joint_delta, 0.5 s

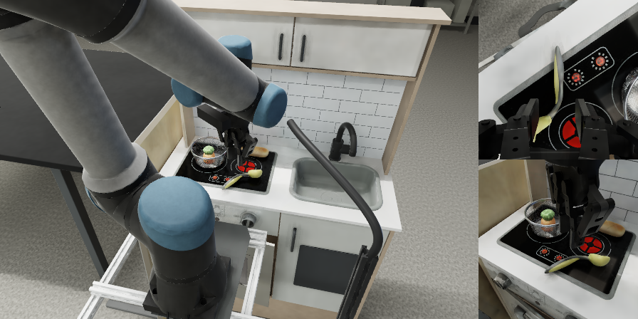R joints -207 -102 144 -132 -90 188, 332 -19 97, 0 0 -100, 58 82 0, 32. Camera -345 -182 632, 77 17 -62, 22 -98 0

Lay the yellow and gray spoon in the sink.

R503584538379499488500
